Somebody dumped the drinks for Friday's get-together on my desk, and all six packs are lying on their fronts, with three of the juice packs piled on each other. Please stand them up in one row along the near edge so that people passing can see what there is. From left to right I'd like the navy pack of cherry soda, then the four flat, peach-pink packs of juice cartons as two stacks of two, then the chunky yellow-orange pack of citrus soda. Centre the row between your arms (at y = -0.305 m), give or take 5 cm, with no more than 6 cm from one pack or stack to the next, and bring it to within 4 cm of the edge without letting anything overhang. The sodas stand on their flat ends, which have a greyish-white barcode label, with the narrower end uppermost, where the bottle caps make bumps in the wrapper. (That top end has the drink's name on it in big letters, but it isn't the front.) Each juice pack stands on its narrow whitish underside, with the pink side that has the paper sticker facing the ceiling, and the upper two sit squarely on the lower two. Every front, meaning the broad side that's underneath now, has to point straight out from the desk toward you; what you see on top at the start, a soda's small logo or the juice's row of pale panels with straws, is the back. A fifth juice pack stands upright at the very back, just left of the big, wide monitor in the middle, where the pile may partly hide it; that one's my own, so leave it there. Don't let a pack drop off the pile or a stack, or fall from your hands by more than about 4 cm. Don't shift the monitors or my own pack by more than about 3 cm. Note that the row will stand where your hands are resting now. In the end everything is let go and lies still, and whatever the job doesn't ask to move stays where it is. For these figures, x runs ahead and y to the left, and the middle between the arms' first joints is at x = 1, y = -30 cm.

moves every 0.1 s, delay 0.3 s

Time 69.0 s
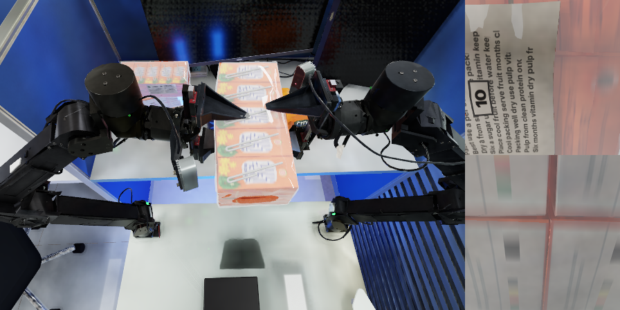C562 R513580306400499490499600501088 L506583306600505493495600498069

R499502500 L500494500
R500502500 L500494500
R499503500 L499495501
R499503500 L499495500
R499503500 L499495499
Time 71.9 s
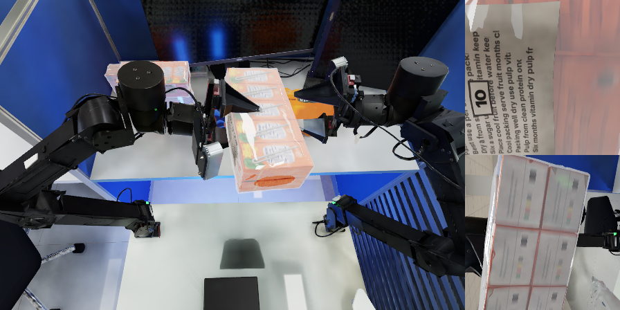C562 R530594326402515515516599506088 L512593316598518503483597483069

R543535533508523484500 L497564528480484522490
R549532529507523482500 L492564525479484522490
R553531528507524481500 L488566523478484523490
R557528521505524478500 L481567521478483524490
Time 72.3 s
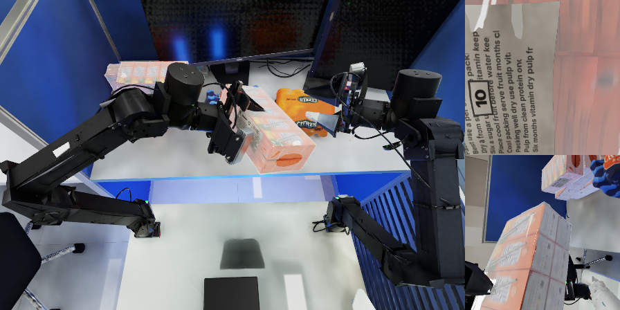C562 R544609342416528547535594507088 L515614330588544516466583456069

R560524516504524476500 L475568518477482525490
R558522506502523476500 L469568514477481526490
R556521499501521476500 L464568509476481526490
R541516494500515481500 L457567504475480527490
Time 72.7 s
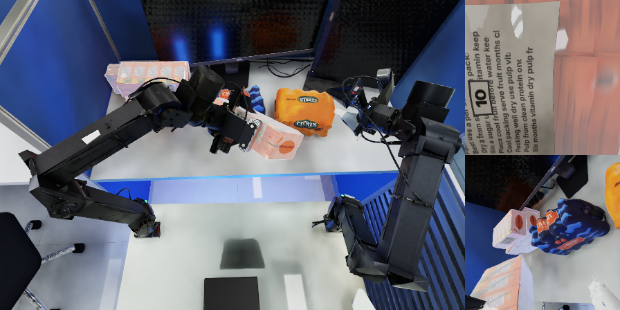C562 R565621353446541574558581497088 L512634342571567522463562431069

R527511494499510486500 L451566500474479529490
R512506496500504493500 L444564494474478531490
R504503498 L439561488473478532490
L439556484473479530490
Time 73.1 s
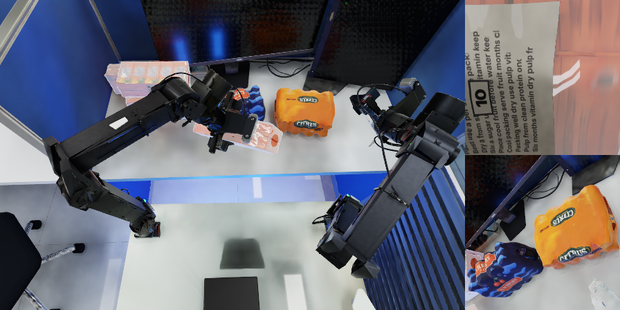C562 R584627354480549585575564481088 L503653351549585521472537411069

R498500500 L440551481474480529490
R498500500 L451545479479485523490
R498500500 L460541476483490518490
L471532474486496513490
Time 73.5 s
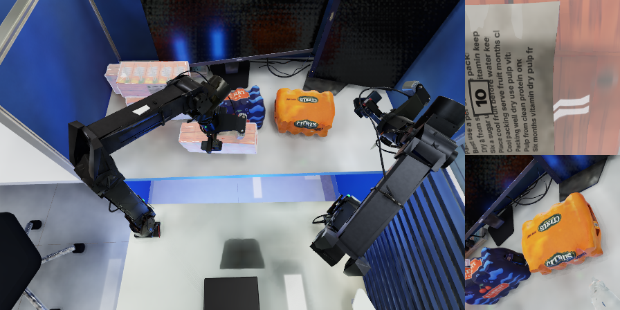C562 R587628353485550585577560478088 L491671357524596512494514401069

L477524475488499511490
L477516473488500511490
L474512470486500512490
L471512466485500513490
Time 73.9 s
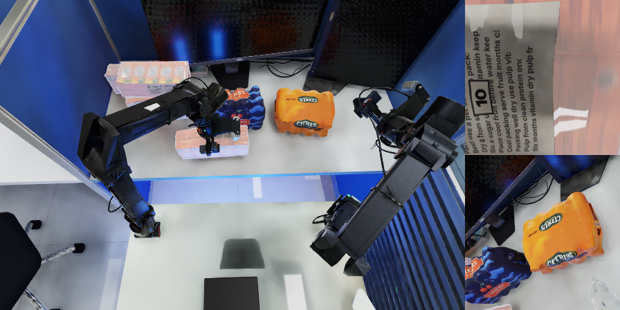C562 R587628353484550585577560479088 L487682360517598510505509401069

L470512465485500514490
L470511465485500514490
L471511465485500513490
L472509467486500513490
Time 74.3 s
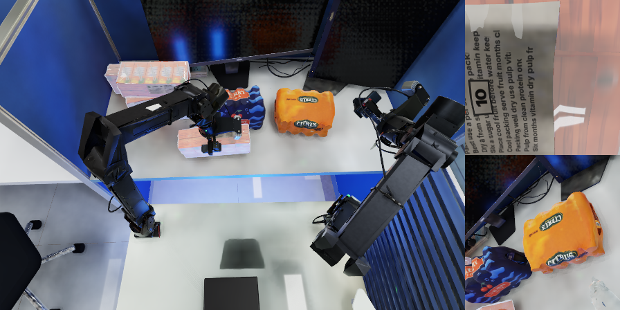C562 R586628353484550585577561479088 L488682362518598512505511401069

L476506472488501511490
L480504477490501509490
L483503482492500508490
L486502484493500507490
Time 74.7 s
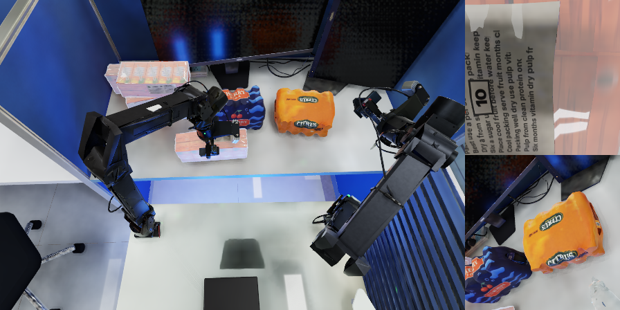C562 R586628353484550585577561479088 L485684358514599507505506400069

L488501487494500505490
L492501490495500503490
L495500494497500502490
L497500496
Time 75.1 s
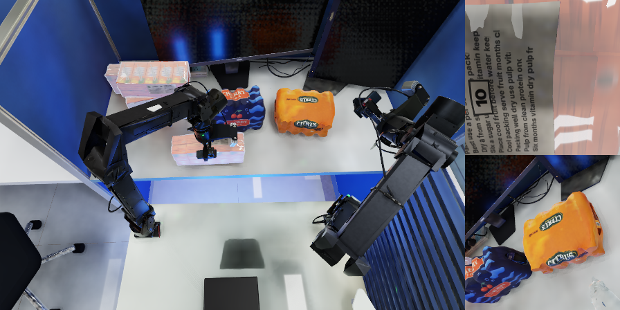C562 R586628353484550585577561479088 L482685355509600502505502400069

L498500497
L499500498
hold
hold
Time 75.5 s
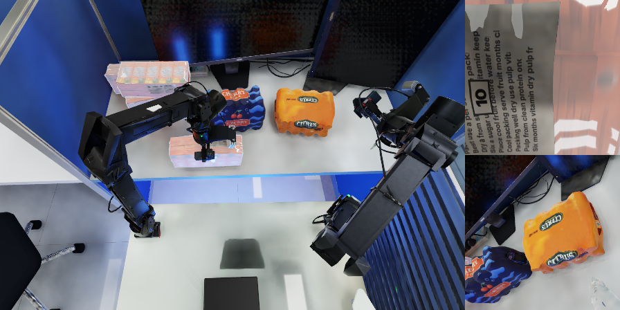C562 R586628353484550585577561479088 L481685353507600500505499400069

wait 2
L501503500499500499490
L502505500
L503510500498501498490
L504515500497501497490
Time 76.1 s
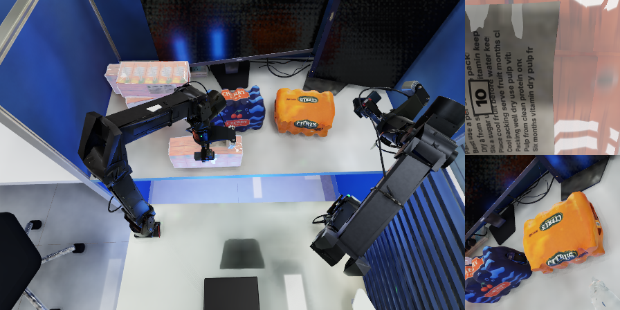C562 R586628353484550585577561479088 L481685353507600499505498400069

L504517500497501498490
L503516500
L503512500
L502509500
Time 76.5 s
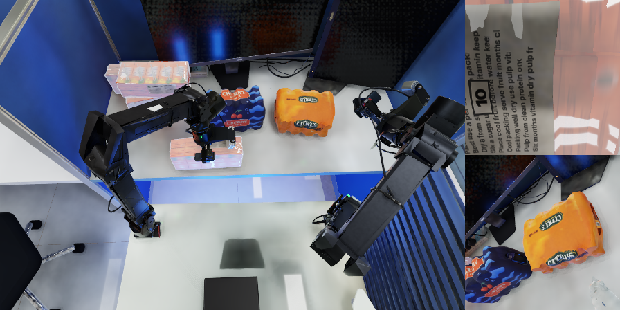C562 R586628353484550585577561479088 L481688353510599497505496400069

L502506499
L501504499
L501503498499501499519
L501503498499501499519
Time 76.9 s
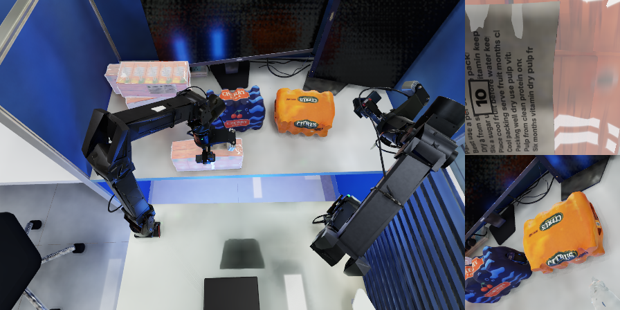C562 R586628353484550585577561479088 L482691353510599497505496400069

L500506499499501500513
L496510496498500503500
L496508497498500503500
L497505498
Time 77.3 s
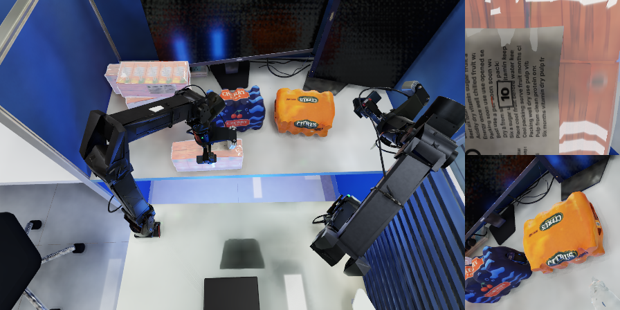C562 R586628353484550585577561479088 L483689354514599498504498400086

L497503499
L498502500
hold
hold
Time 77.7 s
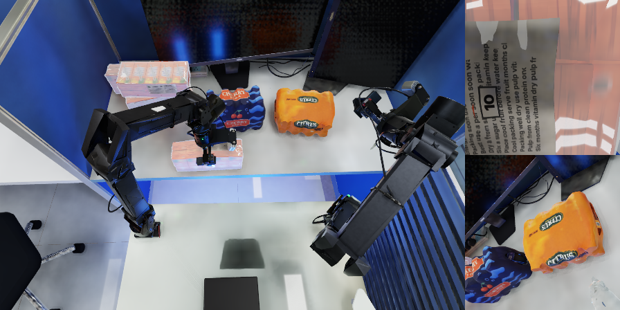C562 R586628353484550585577561479088 L483691353512599496504496400086

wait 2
R505499507497499500500 L500495499
R510499514494498499500 L500490499
R520502530488498496484 L500478500
R527504543485497494484 L500469500
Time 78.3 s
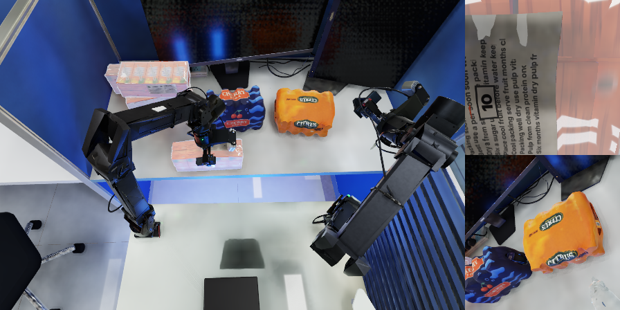C562 R586628353483550585577561479088 L482691353511599496504496400086

R529511554483497492492 L497463501501499499500
R525517557483496490500 L494462501500498498500
R518522557484495489500 L482461507502493493500
R513527556485494488500 L471462512503489489500
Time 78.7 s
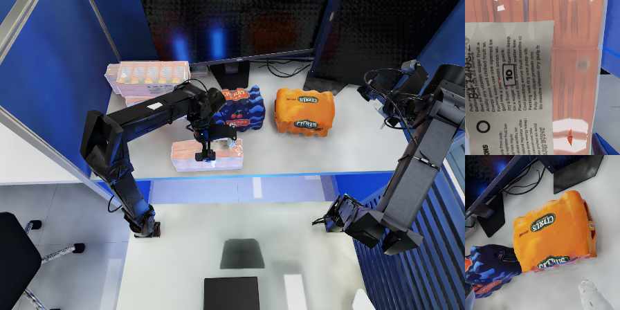C562 R593630367479564574580555475074 L482683354512599497504496400086

R506533554486494488500 L460461516507486485500
R501536551486494487500 L455462516510485482500
R495538548488494487500 L452461512514484482500
R492540545489493487500 L453461509517485483500
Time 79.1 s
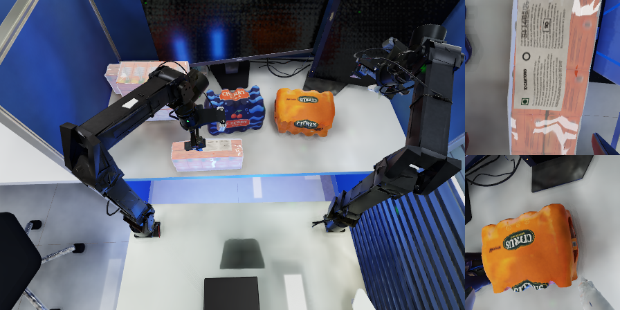C562 R597640390481581556588539473073 L474668358520598503516500401086

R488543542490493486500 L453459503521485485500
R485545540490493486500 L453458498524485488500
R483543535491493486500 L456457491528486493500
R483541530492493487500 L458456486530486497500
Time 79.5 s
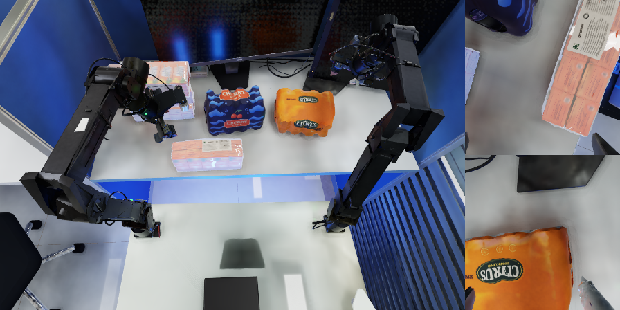C562 R593657409489591540595521478073 L453654361535589529541513410086

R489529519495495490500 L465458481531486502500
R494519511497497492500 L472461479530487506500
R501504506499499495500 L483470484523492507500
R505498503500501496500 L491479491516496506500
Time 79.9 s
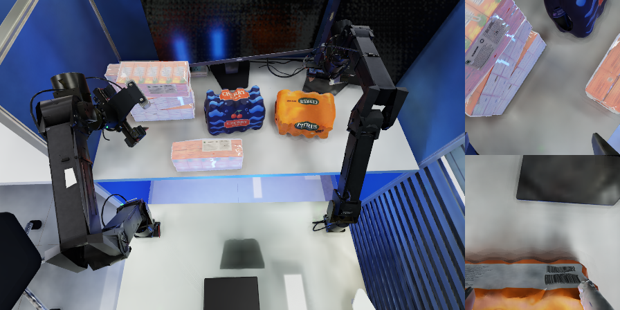C562 R583675422499596527599505487073 L434638356528570566563538432086

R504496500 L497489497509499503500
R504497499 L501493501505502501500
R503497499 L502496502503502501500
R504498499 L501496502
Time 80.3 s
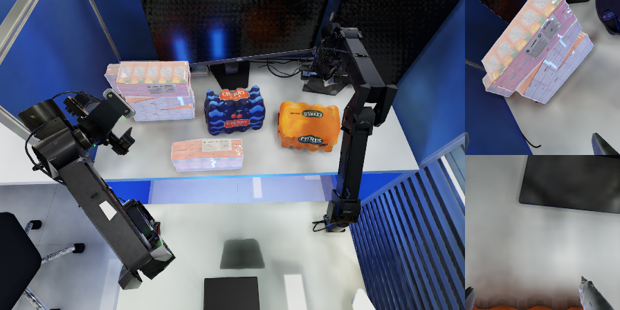C562 R582679425502597526599501490073 L427629349513553584567558453086

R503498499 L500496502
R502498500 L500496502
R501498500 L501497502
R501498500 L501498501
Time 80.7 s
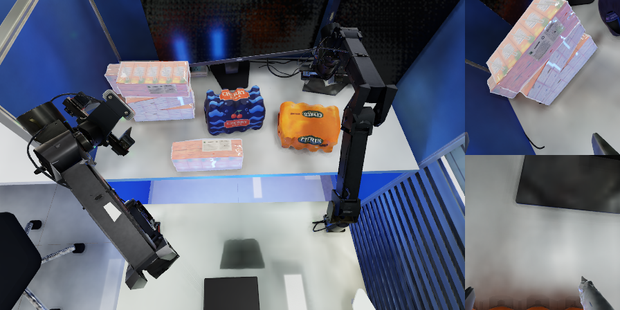C562 R583679425503597525599499489073 L427629349512551585566560455086

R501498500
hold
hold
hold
